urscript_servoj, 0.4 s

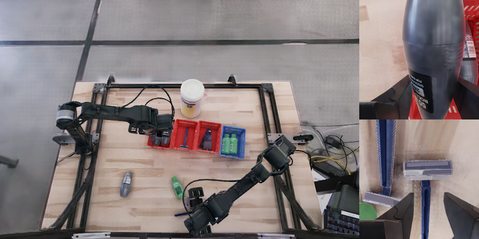R joints 38 132 99 -41 9 -154, -284 -42 25, -5 34 -94, -98 -18 -1, 29. L joints 7 102 74 -60 -11 -75, 66 140 93, 19 -3 -98, -14 -99 0, 35. Camera -302 3 1050, 41 1 -91, 0 -100 -1
servoj([0.6584, 2.2974, 1.7285, -0.7082, 0.1514, -2.6895]) # right
rq_move(163) # right
servoj([0.1225, 1.7768, 1.2886, -1.0439, -0.1867, -1.3037]) # left
rq_move(144) # left

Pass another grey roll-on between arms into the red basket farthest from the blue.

servoj([0.6558, 2.3126, 1.7265, -0.6887, 0.1493, -2.6960]) # right
rq_move(175) # right
servoj([0.1228, 1.7911, 1.2439, -0.9840, -0.1856, -1.3044]) # left
rq_move(172) # left
